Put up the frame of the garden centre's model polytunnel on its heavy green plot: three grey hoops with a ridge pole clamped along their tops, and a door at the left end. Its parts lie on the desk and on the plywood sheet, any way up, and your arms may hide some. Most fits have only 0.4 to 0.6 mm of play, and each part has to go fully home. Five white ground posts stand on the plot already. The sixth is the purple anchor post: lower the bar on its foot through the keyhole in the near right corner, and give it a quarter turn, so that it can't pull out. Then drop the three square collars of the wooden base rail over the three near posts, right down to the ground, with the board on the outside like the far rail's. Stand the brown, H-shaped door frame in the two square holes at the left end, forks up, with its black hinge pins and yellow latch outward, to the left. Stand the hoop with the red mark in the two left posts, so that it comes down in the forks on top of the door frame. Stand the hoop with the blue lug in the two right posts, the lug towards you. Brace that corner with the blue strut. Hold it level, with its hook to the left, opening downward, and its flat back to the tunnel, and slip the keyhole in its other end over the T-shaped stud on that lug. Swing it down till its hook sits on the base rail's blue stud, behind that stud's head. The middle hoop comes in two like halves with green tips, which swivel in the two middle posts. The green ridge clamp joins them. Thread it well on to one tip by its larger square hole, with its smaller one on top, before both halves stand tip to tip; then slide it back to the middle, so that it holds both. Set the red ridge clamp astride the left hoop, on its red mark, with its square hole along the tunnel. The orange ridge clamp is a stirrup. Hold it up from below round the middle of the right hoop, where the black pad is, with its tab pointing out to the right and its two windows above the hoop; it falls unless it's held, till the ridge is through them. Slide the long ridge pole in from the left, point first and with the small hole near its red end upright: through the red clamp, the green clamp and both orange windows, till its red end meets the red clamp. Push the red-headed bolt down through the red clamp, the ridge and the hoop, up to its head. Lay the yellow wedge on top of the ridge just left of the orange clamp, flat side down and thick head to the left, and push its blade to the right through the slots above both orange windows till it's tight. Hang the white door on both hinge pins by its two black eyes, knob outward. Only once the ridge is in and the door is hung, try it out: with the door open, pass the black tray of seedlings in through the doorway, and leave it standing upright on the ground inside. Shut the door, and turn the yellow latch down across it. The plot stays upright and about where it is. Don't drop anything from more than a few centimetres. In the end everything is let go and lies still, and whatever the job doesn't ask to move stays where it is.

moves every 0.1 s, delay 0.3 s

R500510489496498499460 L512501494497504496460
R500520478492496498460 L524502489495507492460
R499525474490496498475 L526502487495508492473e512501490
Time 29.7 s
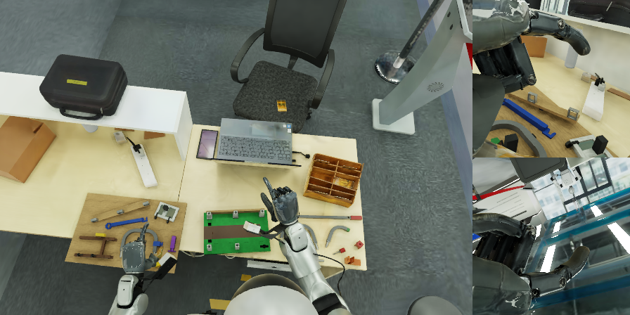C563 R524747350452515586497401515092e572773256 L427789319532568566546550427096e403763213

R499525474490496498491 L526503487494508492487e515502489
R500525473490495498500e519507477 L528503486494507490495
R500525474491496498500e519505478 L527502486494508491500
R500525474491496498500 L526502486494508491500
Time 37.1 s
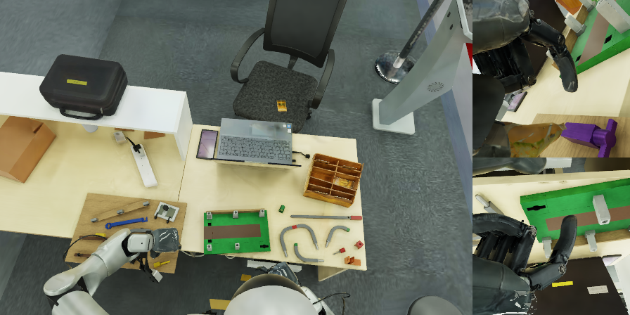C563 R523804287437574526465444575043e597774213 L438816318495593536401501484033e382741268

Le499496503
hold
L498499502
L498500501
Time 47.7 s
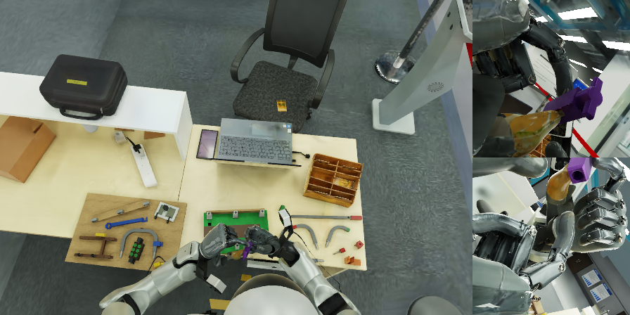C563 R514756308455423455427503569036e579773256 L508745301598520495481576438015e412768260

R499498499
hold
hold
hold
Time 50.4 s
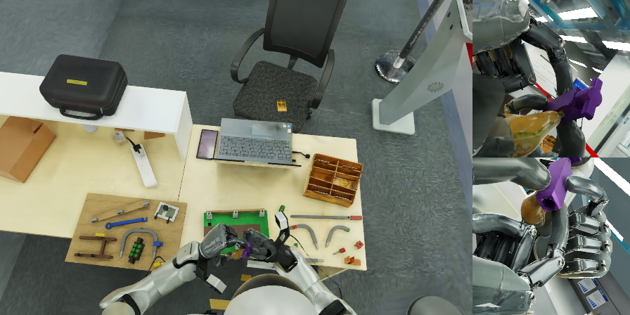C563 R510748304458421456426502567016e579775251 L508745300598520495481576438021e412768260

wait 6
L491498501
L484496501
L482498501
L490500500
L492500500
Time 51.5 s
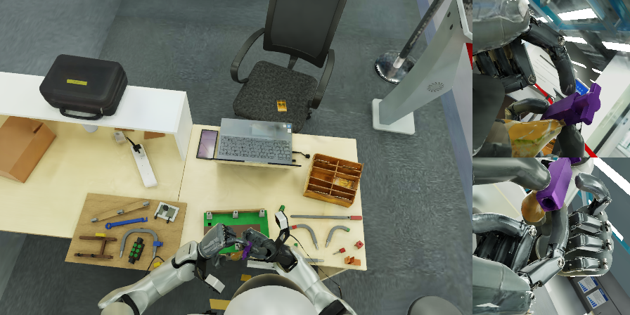C563 R510748304458421456426502567015e579775251 L506744301598520495482577438027e411767260

L491499500
L491500500
L492500500
L493500500
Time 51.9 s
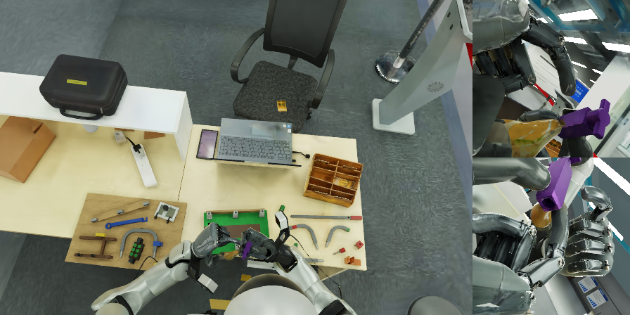C563 R510748304458421456426502567015e579775251 L501743301598520495482577438027e407766259

L494500500
L494500500
L494499500
L496500500e500501496
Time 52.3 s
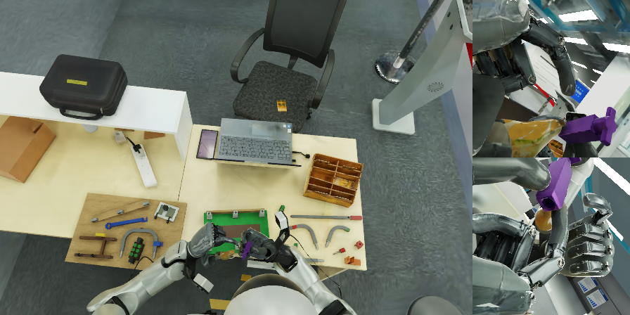C563 R510748304458421456426502567015e579775251 L499743301598520496482577438027e404765258

Le501502496
hold
hold
hold
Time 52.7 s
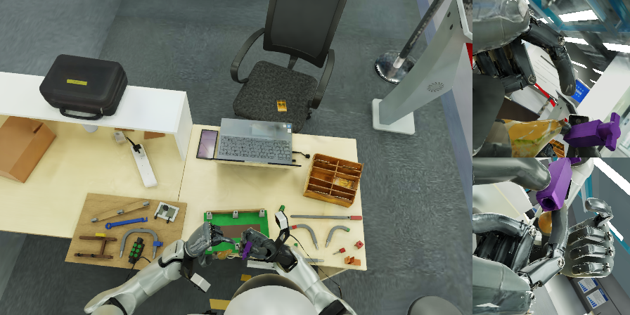C563 R510748304458421456426502567015e579775252 L497743301598520496481577438027e403765257

R501505501503501496490 L495513496500501504511
R503509502506503491490 L490527491499501509511
R504511503506503490490 L487535490498501512506
R503507502504502494490 L490524493499501509500
R503508503504502493490 L490524493499501509500
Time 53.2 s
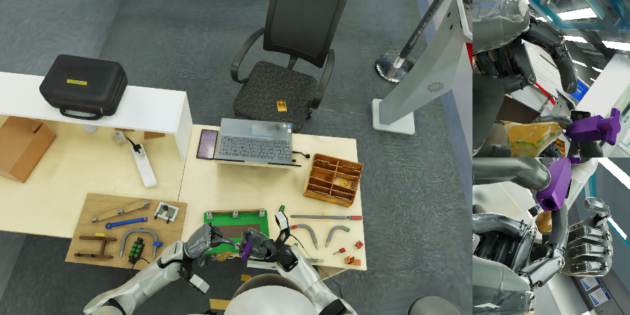C563 R510749304454424454427502568015e580775252 L496746300597523495478576439033e402764256

R504510503505503491490 L489530491499501511500
R505511504506504490490 L487534489498501512500
R503507502504503493490 L490523493498501508500
R503507503504502493490 L490524493498501508500
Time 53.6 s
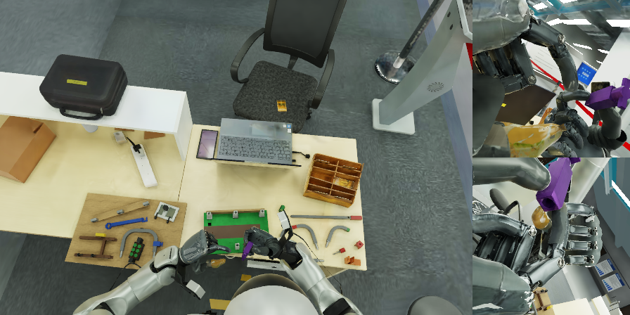C563 R511752305445433450430505571015e583774253 L492756296593537493467571438035e396762253

R503510503506503491490 L489530491499501511500
R504511504506504490490 L487534489498501513500e486489500
R503507502504502494490 L490523493498501508500e489491503
R503508502504502494490 L489522495500501508500
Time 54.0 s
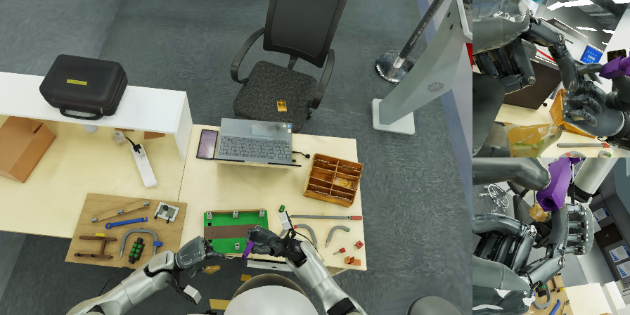C563 R512756306435444448434508574015e586774253 L488767293587548491457565438035e392759251

R504510503506503491490 L488528493500501510500
R505511504506504490490 L487533491499501512500
R503507503504502494490 L491523493498500509500
R503508502504502494490 L490522493498500508500
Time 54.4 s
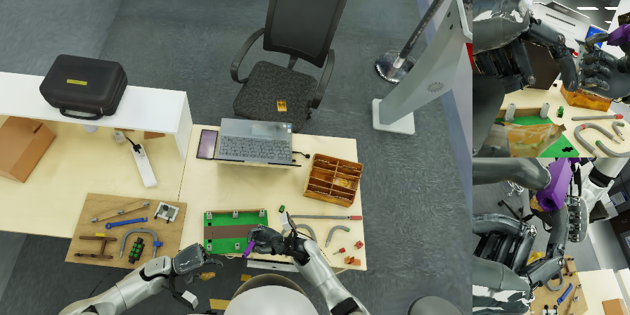C563 R513759306428456447437509577015e589774254 L484778289579560488448558438035e388757251

R504510502506503491490 L488528491499501510500
R505511503506504490490 L487534489498502512500e494494503
R503507502504502493490 L491523493499501508500e496495505
R504510503505503491490 L495507501501500503500
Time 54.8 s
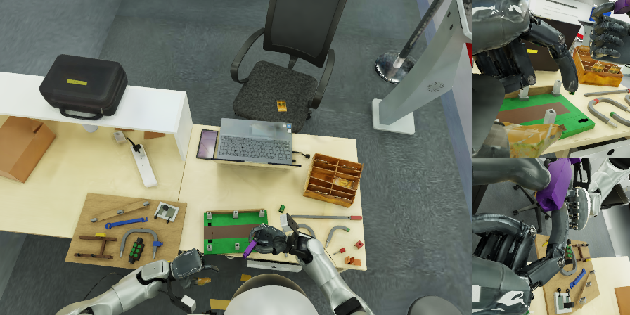C563 R514763307422469446441509580015e591773254 L480789286571570487440549437035e386755250

R505515504509505486490 L498500502
R507517505510505484490
R507517504510505485490
R506517504510505485490
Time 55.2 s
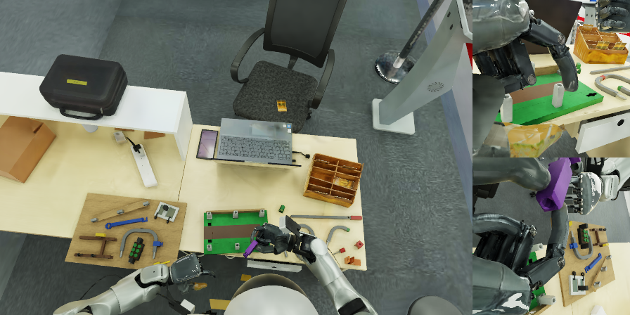C563 R516767309416485448447510584015e595773254 L477796283564575484435543438035e385754250

R506517503509505485490
R506518503509505485490
R506518503510505485490 Le498496506
R506518503510505484490 Le498496507
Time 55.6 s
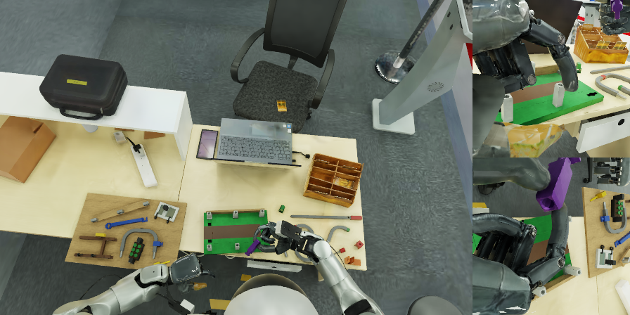C563 R518774311412512455455507589015e599772253 L477796283564575484434542438035e385754250

R506518502509505484490 L499500503
R505518502509505485490
R505518502509505485490
R506518502509505485490
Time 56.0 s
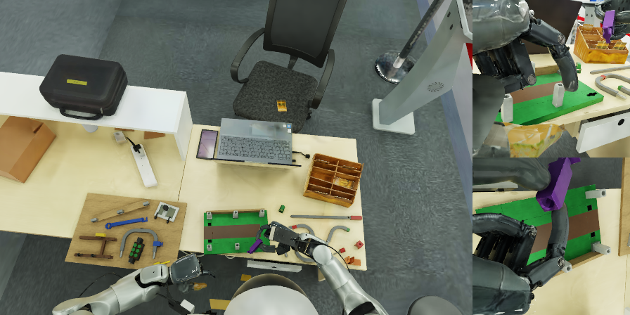C563 R521781313415539466464502593015e602771252 L477796283564575485434543438035e385753252

R506518502510505485490
R505518502510505485490
R505518502509505485490
R505518502509505485490
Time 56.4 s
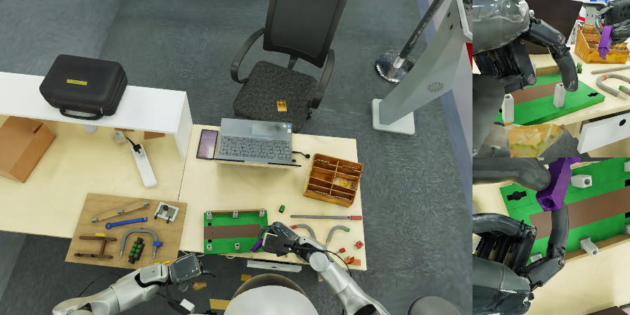C563 R523788315424562480471495596015e603771251 L477796284564576485435543438035e384753252

R505517502509505485490
R505517501509505485490
R504517501510505486490e489507490
R504519501510504486490e486508487
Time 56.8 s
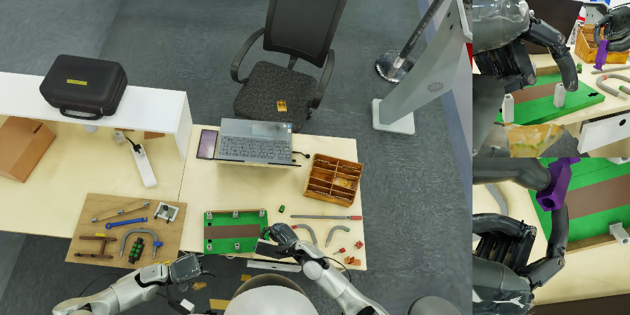C563 R526795317439579496476487596015e603772249 L477797284564576485435543438035e384753252

R504521501508505486490
R503519501505504489490
R501516499503502494490
R501514499502501496490e485507486
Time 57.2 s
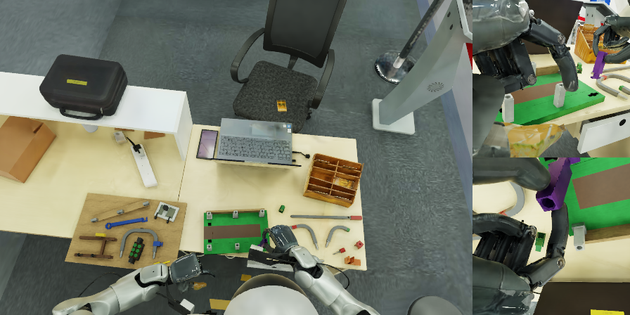C563 R528801318459590513479476595015e599774246 L477797284564576485435543438035e384753252

R501512498501501497490e483508483
R500511497500502499490
R501509499501501498490
R501508499
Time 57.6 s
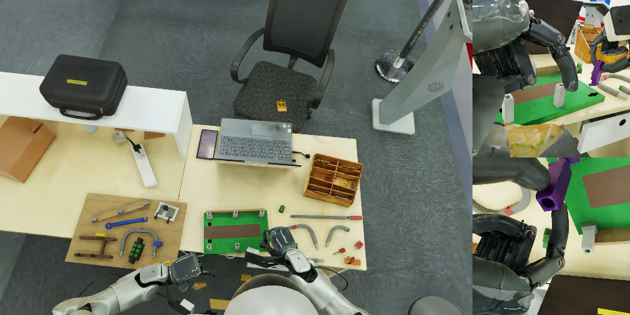C563 R529807319468593520479472594015e595775244 L477797284564576485435543438035e385753252

R500508499501501498490e488504490
R500507499e485505488
R499507497499501499490
R501505498
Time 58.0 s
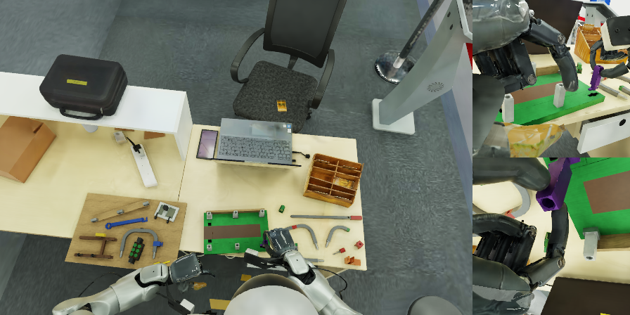C563 R529810319471593522480471594015e593776241 L477797284564576485435543438035e385753252

R501503498
R500503498
R500502499
R500502499
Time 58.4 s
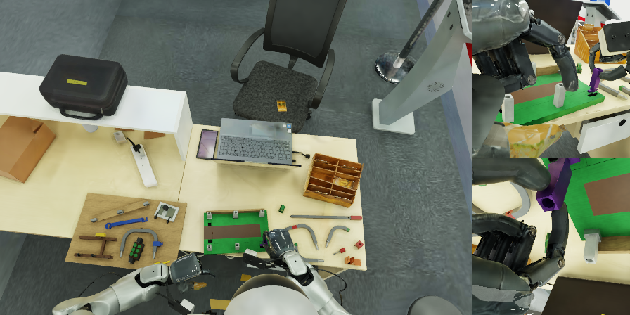C563 R529811319472593523480471594015e589777239 L477796284564576485435543438035e385753252

R500502499
R501502499
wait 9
R499501499499502500490
R499502498498504501490
R499501499498502501490
Re494501495
Re494501496
hold
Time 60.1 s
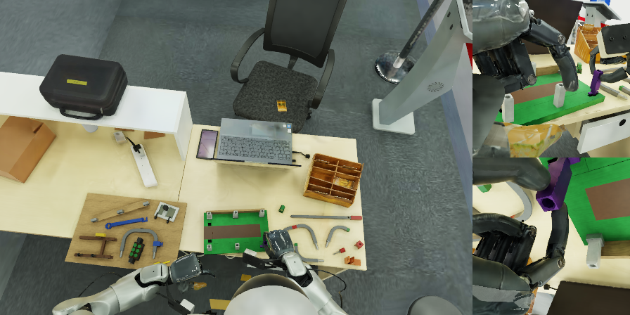C563 R529812319473594522483473595015e588777238 L477796284564576485435543438035e385753252

hold
R499502500
R499505500
R500505500
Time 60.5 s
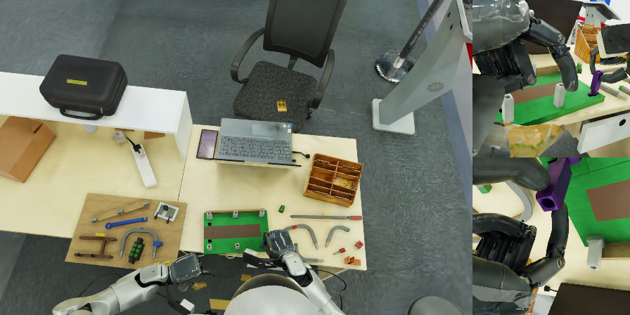C563 R529812319473594521483474595015e587778237 L477796284564576485435543438035e385753252

R500505500e491502493
R500500500
R500500500500500500490
hold
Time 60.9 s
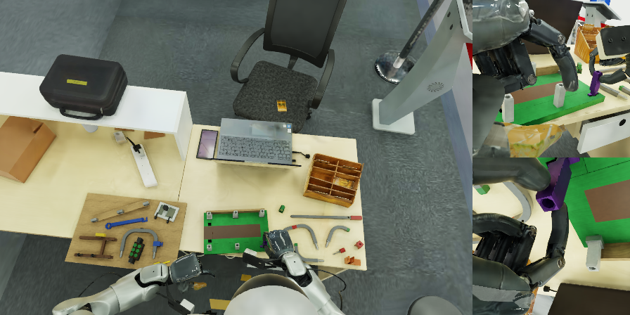C563 R529813319472593522483472595015e586778237 L477796284564576485435543438035e385753252

hold
hold
hold
R500498500
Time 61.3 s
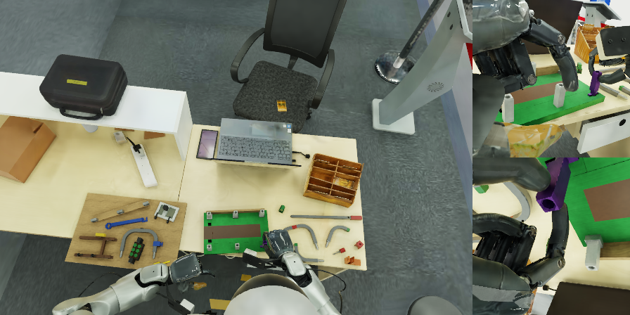C563 R529813319472593522483472595015e585778235 L477796284564576485435543438035e385753252

R500495500
R500496500
hold
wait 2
R501500499501502502490
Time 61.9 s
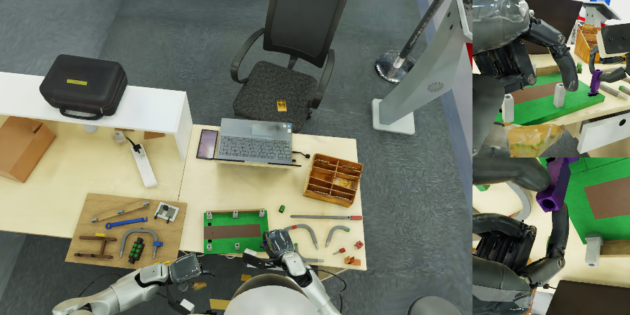C563 R529812319472593523482472594015e585778235 L477796284564576485435543438035e385753252

R501500498502503503490
R501501498
hold
hold
hold
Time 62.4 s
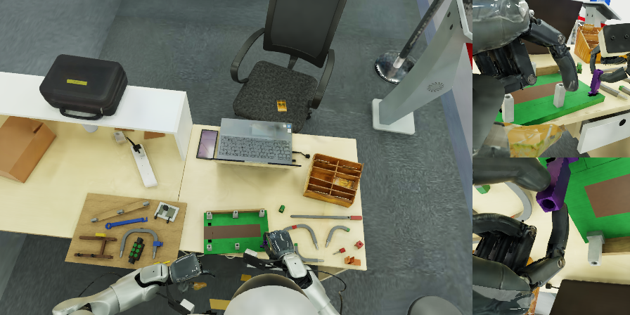C563 R529812319471592525485470594015e585778234 L477796284564576485435543438035e385753252

R500503500
R500506500
R499505500
R499505500
R499505500e492501496
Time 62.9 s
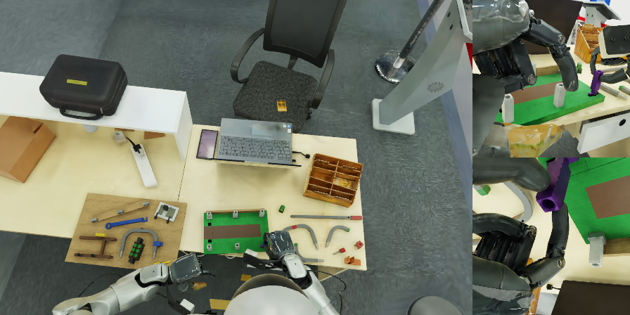C563 R529813319471592525486470594015e584778234 L477796284564576485435543438035e385753252

R499504500e492501496
R499504500
R499505500
R499504500
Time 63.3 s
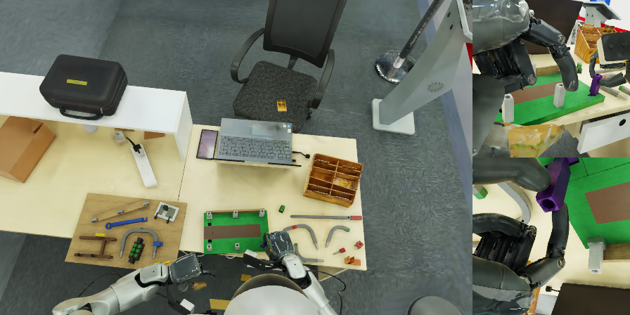C563 R529815319471592525485470594015e583778233 L477796284564576485435543438035e385753252

R500500500
hold
hold
hold
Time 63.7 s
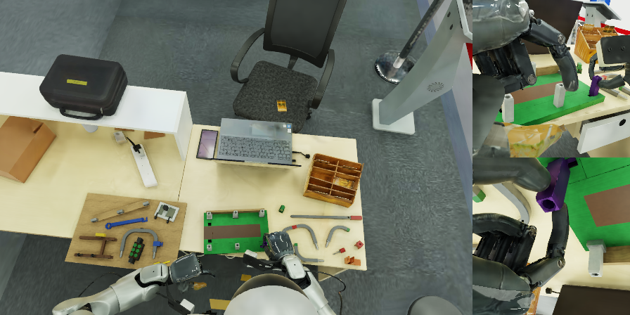C563 R529816319471592525486470594015e582778233 L477796284564576485435543438035e385753252

R500500500500500500521
R500500500500500500521
R500500500500500500513
hold
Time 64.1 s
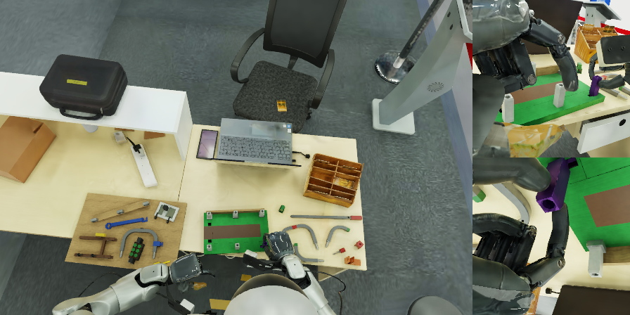C563 R529816319471592525486470594015e582778233 L477796284564576485435543438035e385753252

hold
hold
hold
hold
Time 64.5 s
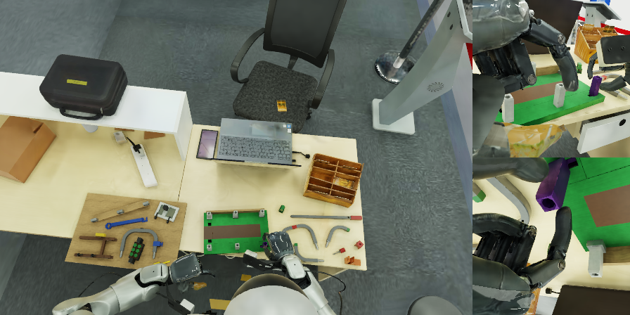C563 R529816319471592525486470594027e583778233 L477796284564576485435543438035e385753252

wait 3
R504487497
R508474493
R512475493498503500500
R514482495494506500500
R514493499490509501500e482501492
R514500502488512501500e472501494
R512504501487513502500
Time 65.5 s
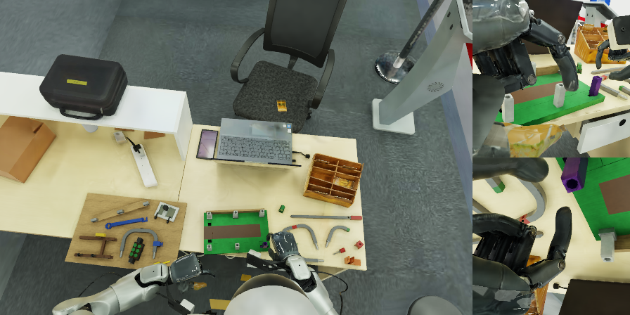C563 R533808316472593523488473596027e584778230 L477796284564576485435543438035e385753252

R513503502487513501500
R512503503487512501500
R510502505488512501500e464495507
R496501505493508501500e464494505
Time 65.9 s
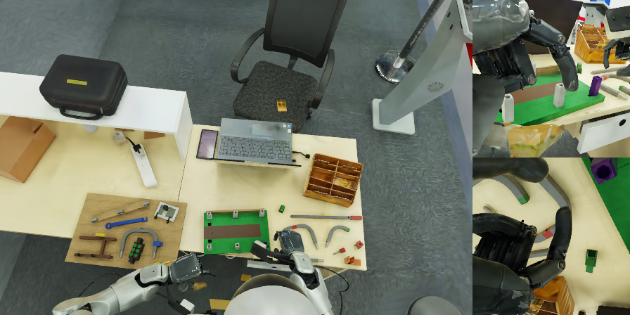C563 R539809316474596510505491599027e575778229 L477796284564576485435543438035e385753252

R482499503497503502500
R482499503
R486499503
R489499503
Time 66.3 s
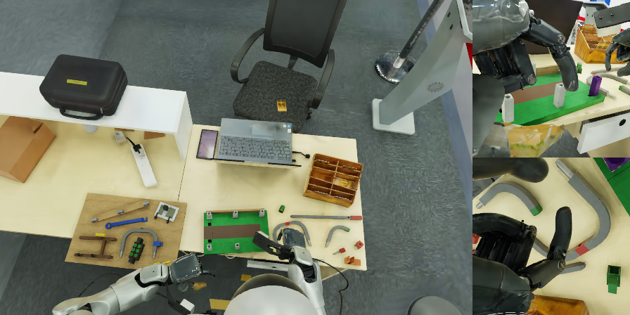C563 R541810318474597500518505598027e565777231 L477796284564576485435543438036e385753252

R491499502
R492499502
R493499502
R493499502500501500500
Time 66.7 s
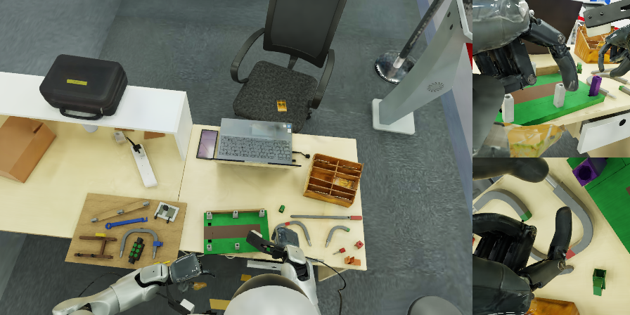C563 R535810318474597499518506598027e561776232 L477796284564576485435543438036e385753252

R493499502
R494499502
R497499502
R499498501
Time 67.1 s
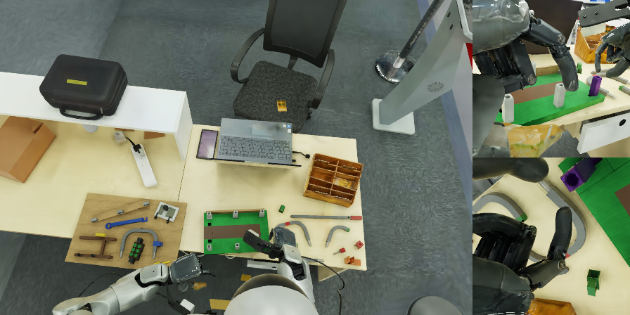C563 R533810318474597499519506598027e559776233 L477796284564576485435543438036e385753252

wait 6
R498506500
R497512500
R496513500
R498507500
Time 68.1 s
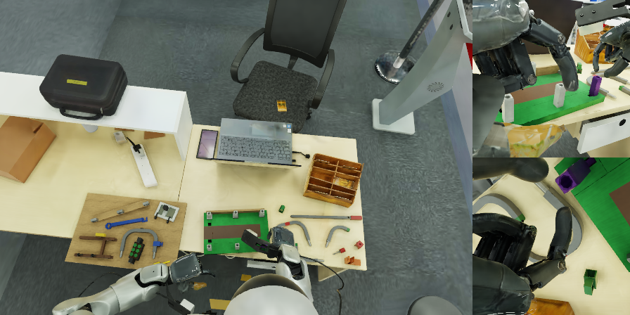C563 R531810319474597499519506598027e559775233 L477796284564576485435543438036e385753252

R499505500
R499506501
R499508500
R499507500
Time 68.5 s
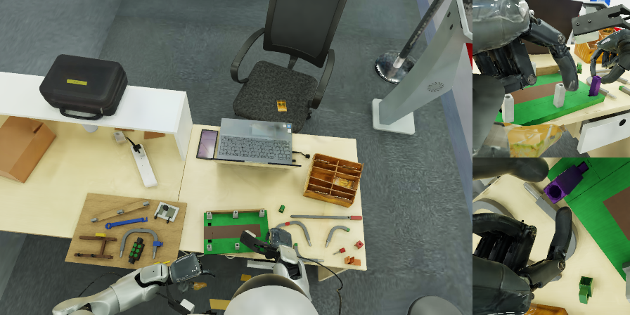C563 R530814319474597499519506598027e559775233 L477796284564576485435543438036e385753252

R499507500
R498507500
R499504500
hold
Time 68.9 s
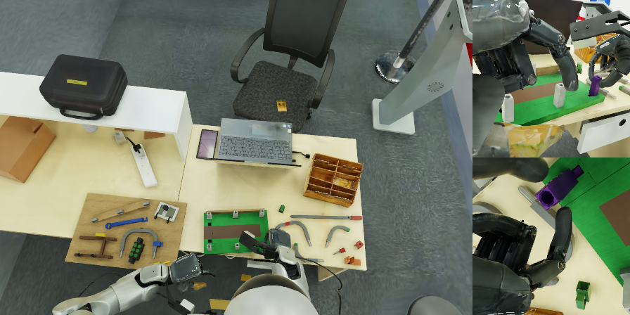C563 R530816319474597499519506598027e559775233 L477796284564576485435543438036e385753252

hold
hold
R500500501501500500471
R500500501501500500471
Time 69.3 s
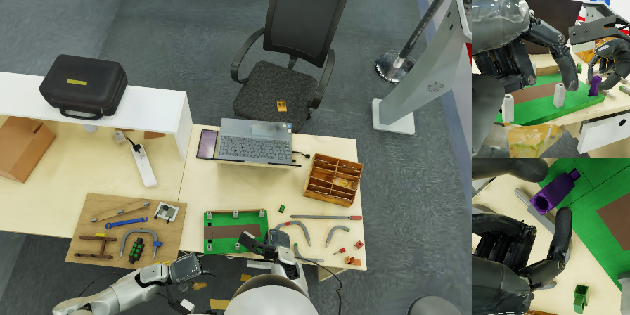C563 R529818319474597499519506598027e559775233 L477796284564576485435543438036e385753252

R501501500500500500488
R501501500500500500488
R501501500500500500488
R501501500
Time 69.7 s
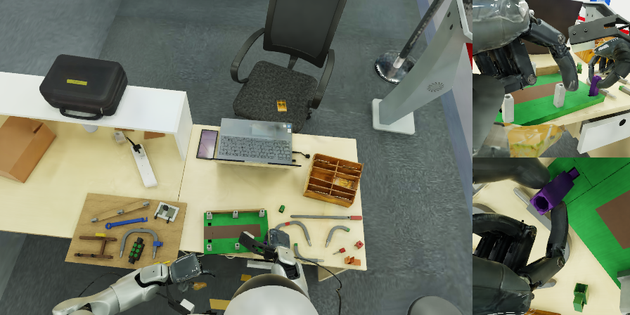C563 R529818319474597500519505598016e560776234 L477796284564576485435543438036e385753252

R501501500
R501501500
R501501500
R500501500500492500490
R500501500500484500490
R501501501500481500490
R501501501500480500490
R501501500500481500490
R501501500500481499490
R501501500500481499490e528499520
